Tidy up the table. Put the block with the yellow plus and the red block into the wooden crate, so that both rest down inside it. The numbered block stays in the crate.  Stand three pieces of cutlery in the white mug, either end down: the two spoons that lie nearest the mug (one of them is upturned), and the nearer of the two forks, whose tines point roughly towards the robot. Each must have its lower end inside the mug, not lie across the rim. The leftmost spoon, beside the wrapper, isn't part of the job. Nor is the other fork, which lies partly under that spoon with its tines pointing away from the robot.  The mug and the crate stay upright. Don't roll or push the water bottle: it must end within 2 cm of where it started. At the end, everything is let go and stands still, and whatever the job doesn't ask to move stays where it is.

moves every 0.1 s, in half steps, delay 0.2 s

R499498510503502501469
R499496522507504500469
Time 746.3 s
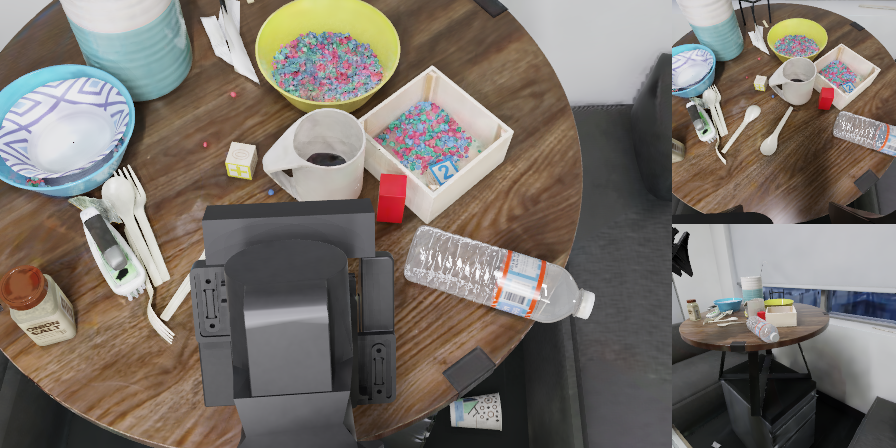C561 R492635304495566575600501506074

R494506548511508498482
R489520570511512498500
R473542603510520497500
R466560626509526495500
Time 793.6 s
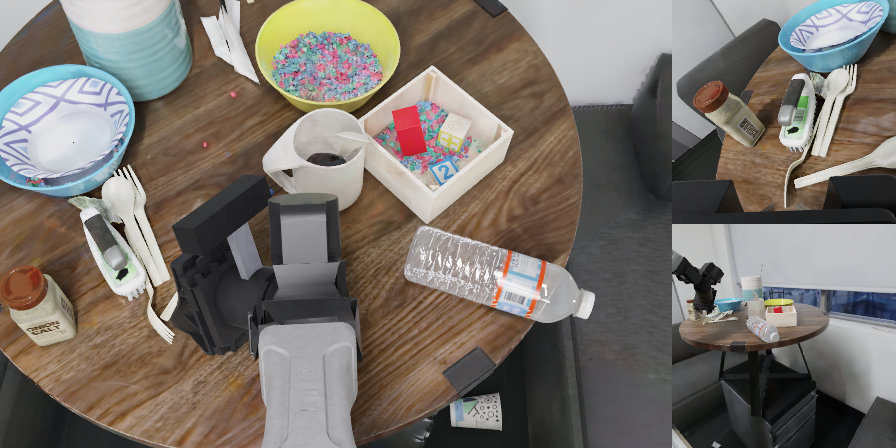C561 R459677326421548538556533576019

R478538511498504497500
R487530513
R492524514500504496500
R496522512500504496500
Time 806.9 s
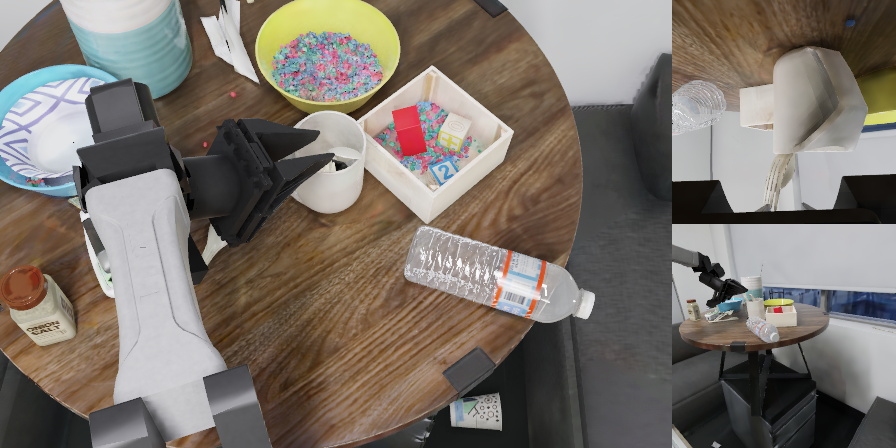C561 R496654360574552543451497587027

R477432481
R476420487514502503500
R469408491525504506500
R464390482549510519500
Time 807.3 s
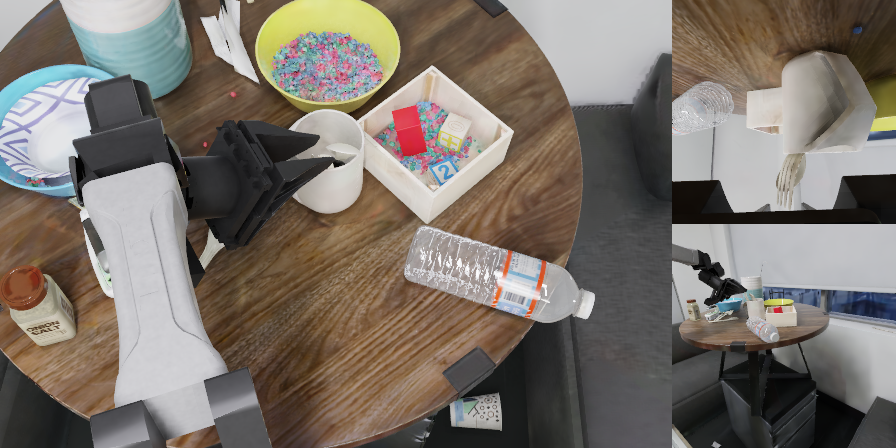C561 R496653359572556541452499588027

R461376470570516530500
R460408449579526541500
R458416434590534553500
R455428429595544560500
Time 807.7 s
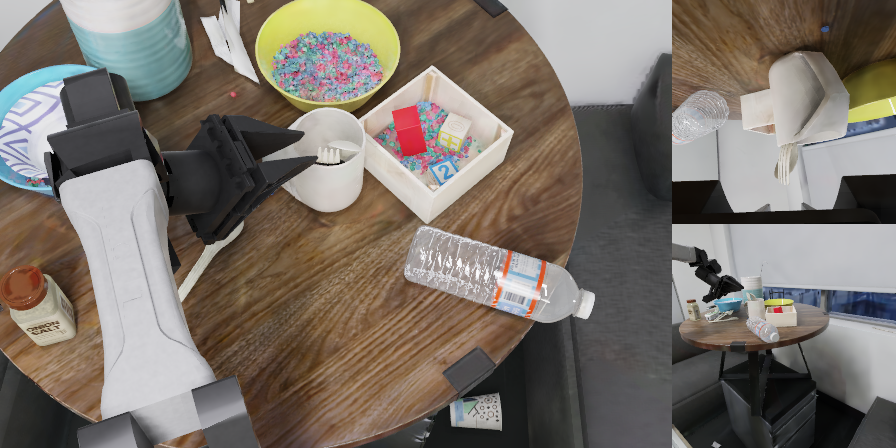C561 R491653356569557544458483589027

R452442433593550565500
R445470444584558566500
R444496450574564565500
R441490456569568568500
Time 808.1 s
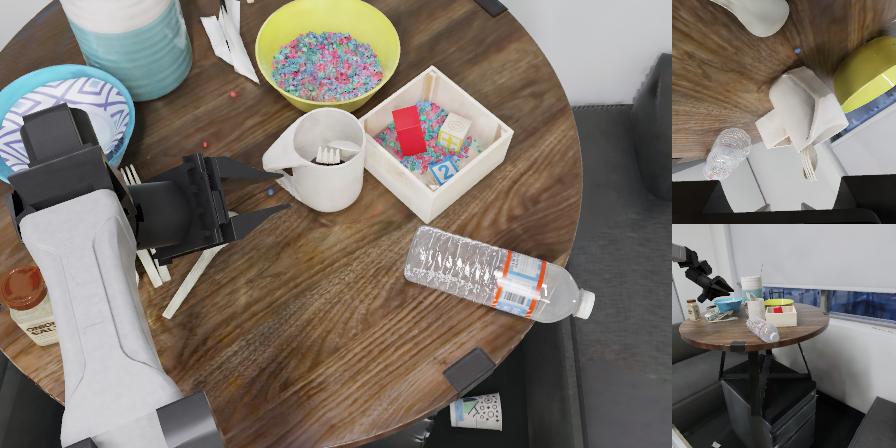C561 R484657346564561547486449585027

R436492464566568570500
R433492470565568573500
R428484478569568575500
R429462482575568578500
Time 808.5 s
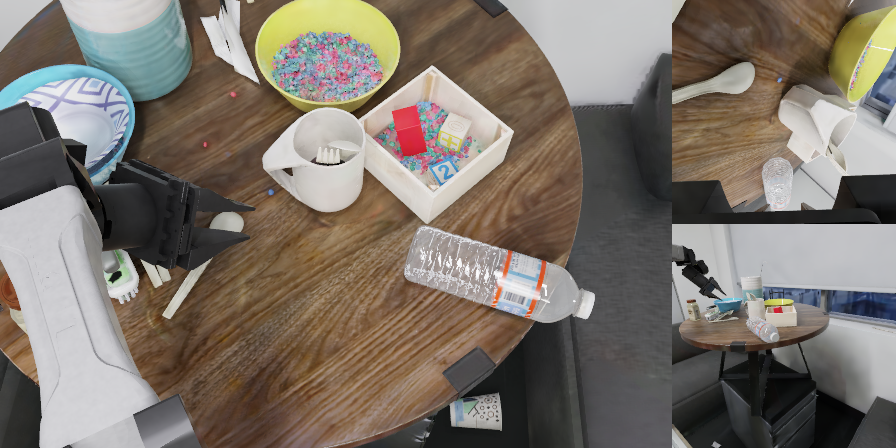C561 R476662342557569545533431565027

R430444484579568581500
R430444484581566580500
R427434488584566580500
R424426494589568582500
